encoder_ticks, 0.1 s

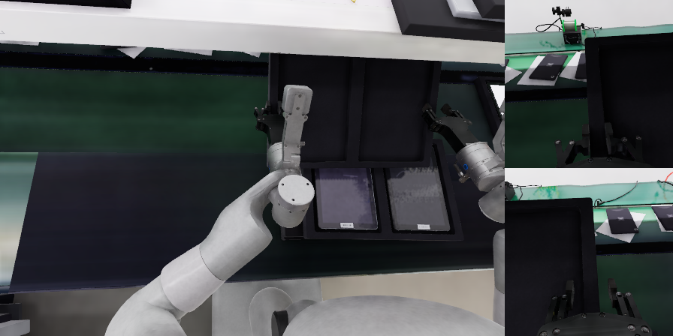R joints -14 28 11 -127 38 43 -13, 481 -324 241, 94 -1 -35, -1 -100 0, 44. L joints -16 20 47 -119 -46 32 64, 491 76 228, 94 -1 -33, -1 -100 1, 19. Camera 157 198 753, 33 -12 -94, -5 -99 11
1885,2368,2173,602,2478,2535,1904,44,1868,2281,2586,697,1522,2407,2774,19

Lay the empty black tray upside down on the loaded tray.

1890,2368,2161,622,2471,2518,1907,39,1868,2282,2587,697,1522,2407,2774,0
